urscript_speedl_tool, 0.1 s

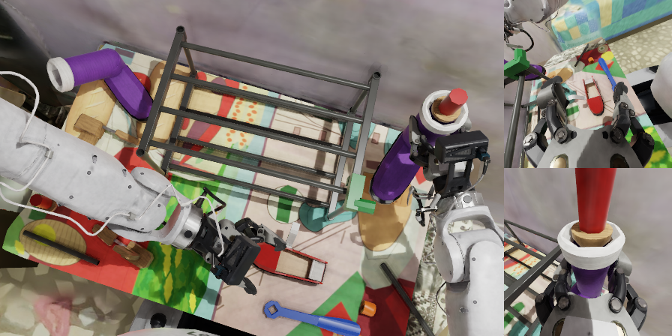R 322 697 252, -14 6 99, 98 -10 14, 67. L 27 745 -7, 84 38 -40, -50 24 -83, 85. Camera 960, 0 98 22, 100 0 0

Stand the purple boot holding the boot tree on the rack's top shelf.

speedl(in_tool([0.199, -0.079, 0.084, 0.67, -0.09, -0.25]), a=5) # right
rq_move(199) # right
speedl(in_tool([0.000, 0.000, 0.000, 0.00, 0.00, 0.00]), a=5) # left
rq_move(75) # left
